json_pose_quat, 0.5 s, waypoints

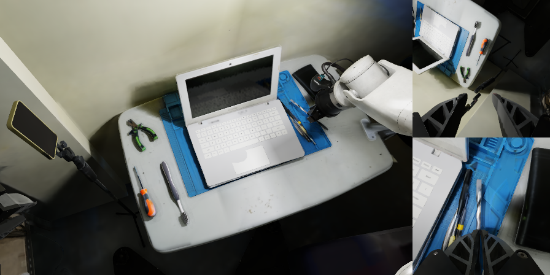R 462 -430 43, 27 14 -95, 45 -89 0, 4. L 300 268 352, 32 -33 -89, -46 77 -45, 34. Camera 116 6 860, 40 -12 -91, -28 -96 0
{"right": {"position": [0.462, -0.430, 0.043], "rotation": [0.035, -0.961, -0.231, -0.149], "gripper": 0.004}, "left": {"position": [0.300, 0.268, 0.352], "rotation": [0.113, -0.270, 0.933, -0.209], "gripper": 0.034}}

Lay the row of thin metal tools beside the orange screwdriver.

{"right": {"position": [0.415, -0.325, 0.131], "rotation": [0.024, -0.976, -0.144, -0.159], "gripper": 0.000}, "left": {"gripper": 0.035}}
